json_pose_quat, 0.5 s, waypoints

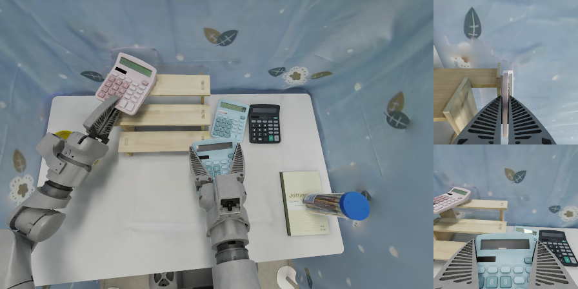R 516 -45 184, 88 2 -48, 2 -100 -1, 117. L 663 218 188, 87 -49 5, -5 2 100, 11. Camera 393 -4 663, 27 -9 -96, -7 -99 8
{"right": {"position": [0.516, -0.045, 0.184], "rotation": [0.008, -0.860, -0.008, -0.509], "gripper": 0.117}, "left": {"position": [0.663, 0.218, 0.188], "rotation": [0.626, 0.595, 0.346, 0.366], "gripper": 0.011}}

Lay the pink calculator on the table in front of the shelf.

{"right": {"position": [0.515, -0.045, 0.181], "rotation": [0.006, -0.862, -0.009, -0.507], "gripper": 0.106}, "left": {"position": [0.654, 0.217, 0.204], "rotation": [0.624, 0.597, 0.349, 0.363], "gripper": 0.000}}
